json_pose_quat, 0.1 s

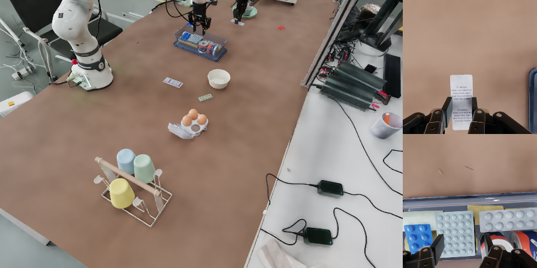R 302 22 95, 2 1 -100, 100 -7 2, 61. L 464 225 118, -2 0 -100, -10 -99 0, 30. Camera 884 -1138 848, -24 54 -81, 89 46 4
{"right": {"position": [0.302, 0.022, 0.095], "rotation": [0.005, 0.730, 0.684, 0.012], "gripper": 0.061}, "left": {"position": [0.464, 0.225, 0.118], "rotation": [0.000, 0.999, -0.051, -0.011], "gripper": 0.030}}

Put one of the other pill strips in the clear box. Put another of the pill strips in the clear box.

{"right": {"position": [0.314, -0.025, 0.121], "rotation": [0.001, 0.747, 0.665, 0.000]}, "left": {"position": [0.445, 0.200, 0.123], "rotation": [0.000, 1.000, -0.030, -0.001], "gripper": 0.000}}
